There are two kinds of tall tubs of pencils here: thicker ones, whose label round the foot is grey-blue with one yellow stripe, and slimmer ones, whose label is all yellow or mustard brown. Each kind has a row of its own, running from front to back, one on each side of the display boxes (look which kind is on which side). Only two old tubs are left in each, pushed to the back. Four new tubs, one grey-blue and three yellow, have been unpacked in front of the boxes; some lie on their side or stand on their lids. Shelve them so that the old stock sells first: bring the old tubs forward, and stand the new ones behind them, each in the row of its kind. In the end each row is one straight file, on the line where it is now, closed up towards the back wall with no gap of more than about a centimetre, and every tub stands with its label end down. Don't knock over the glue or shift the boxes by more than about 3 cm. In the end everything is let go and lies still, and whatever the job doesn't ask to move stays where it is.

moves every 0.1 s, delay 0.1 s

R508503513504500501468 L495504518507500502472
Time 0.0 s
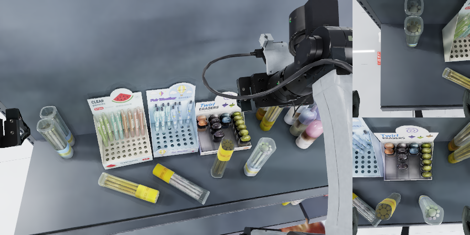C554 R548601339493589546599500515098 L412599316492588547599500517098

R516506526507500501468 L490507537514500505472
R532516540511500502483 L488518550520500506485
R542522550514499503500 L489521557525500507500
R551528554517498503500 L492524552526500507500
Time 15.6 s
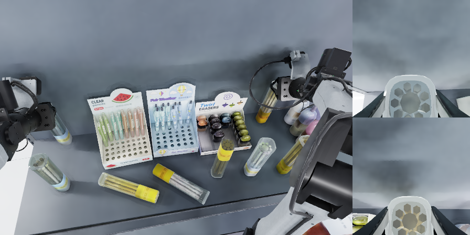C554 R583634382484565574598504517038 L409628352488563577599502514041

R503482434504499500490 L504520458498498499490
R500492437504497500490 L501520474
R498500442503496500490 L501517485
R496506455503495500490 L500510494
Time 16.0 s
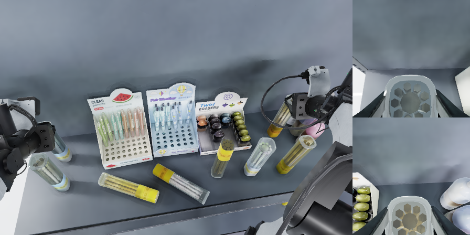C554 R587632363489564576599502512038 L411633341487565575599501515041

R494507467503495499490 L499503497
R492504481503495499490 L498499499
R490502489503495500490 L498500498
R491498494503496500490 L498500498
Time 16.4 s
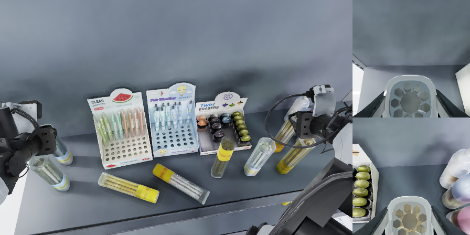C554 R588636353489565576599502512038 L411635340487565575599501516041

R492498495503496500490 L499501497
R493497495502497501490 L500500497
R493498494502497501490 L501499498
R493498494502497501490
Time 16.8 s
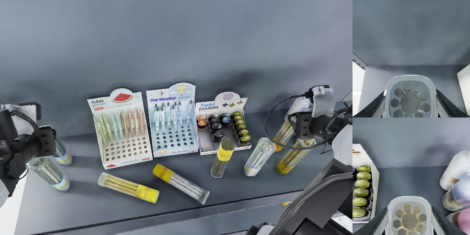C554 R588636353489564576599501514038 L410635340487564575599502516041

R493498494502497501490
R493497495
R494497497
R496498498
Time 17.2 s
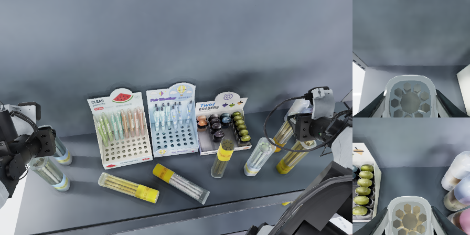C554 R587636352487563577599501515038 L410635339487564576599501516041

R498498499
R499498500
R500498500
R501498501
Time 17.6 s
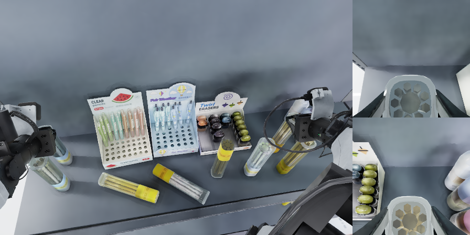C554 R586636352486563577599502516038 L410635339487564576599501516041

hold
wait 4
R501499501500500500532 L500500500499499500525
R501499501500500500532 L500500500499499500525
R501499501500500500528 L500500500499499500523
